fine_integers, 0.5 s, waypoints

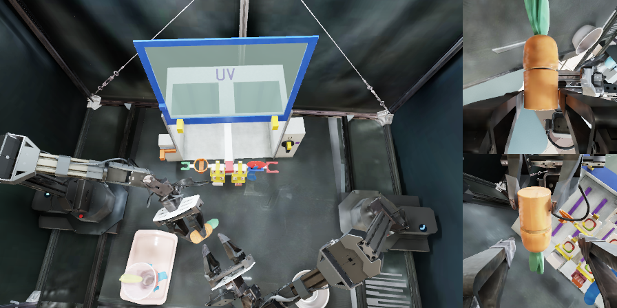R -116 47 163, 77 62 14, 42 -67 61, 61. L -103 92 184, -51 -57 -64, 23 -81 54, 35. Camera -192 -4 1000, 39 2 -92, 6 -100 1
-11585,4671,16254,-16120,-12738,-23685,6142,-10256,9189,18429,23916,689,-7711,3463

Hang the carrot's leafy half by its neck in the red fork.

-10525,5435,14906,-15615,-13697,-22289,6240,-10266,9196,18416,23917,688,-7713,0
